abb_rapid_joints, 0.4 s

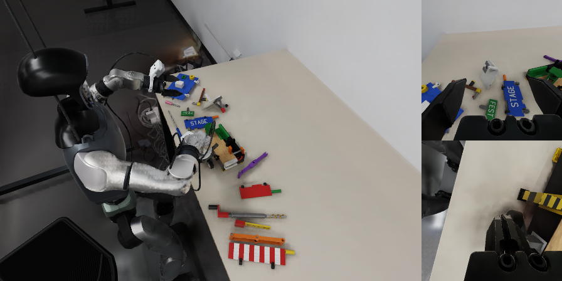R joints -70 -35 79 8 11 32 54, 311 -36 20, 10 24 -96, 92 35 19, 0. L joints 4 53 25 -32 -62 51 1, 323 231 166, 93 -19 -32, -20 -98 0, 82. Camera 117 -545 792, 26 58 -77, 92 -40 0
T_ROB_R: MoveAbsJ [-70.4,-34.7,79.4,7.6,11.4,32.5,53.7], vmax, fine, tool0;
T_ROB_R: g_MoveTo 0.0;
T_ROB_L: MoveAbsJ [3.6,52.6,24.7,-31.9,-62.0,50.7,0.6], vmax, fine, tool0;
T_ROB_L: g_MoveTo 81.6;

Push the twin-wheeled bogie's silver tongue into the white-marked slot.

T_ROB_R: MoveAbsJ [-72.0,-31.8,79.1,16.4,10.8,26.7,55.8], vmax, fine, tool0;
T_ROB_L: g_MoveTo 82.0;
